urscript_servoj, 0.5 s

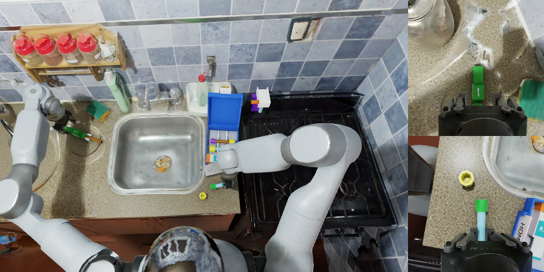R joints 66 76 -121 120 79 -26 -22, 331 -112 18, -1 4 -100, 98 18 0, 16. L joints 163 31 -127 -53 -166 26 -81, 598 562 71, 14 12 -98, 92 -39 8, 48. Camera 21 -42 1143, 43 1 -90, -3 -100 -2
servoj([1.1514, 1.3260, -2.1186, 2.0904, 1.3743, -0.4531, -0.3889]) # right
rq_move(216) # right
servoj([2.8368, 0.5429, -2.2138, -0.9191, -2.9042, 0.4491, -1.4218]) # left
rq_move(135) # left

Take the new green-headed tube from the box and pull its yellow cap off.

servoj([1.1523, 1.3277, -2.1196, 2.0904, 1.3754, -0.4516, -0.3885]) # right
rq_move(255) # right
servoj([2.8438, 0.5830, -2.2080, -0.8411, -2.9046, 0.4690, -1.4227]) # left
rq_move(136) # left
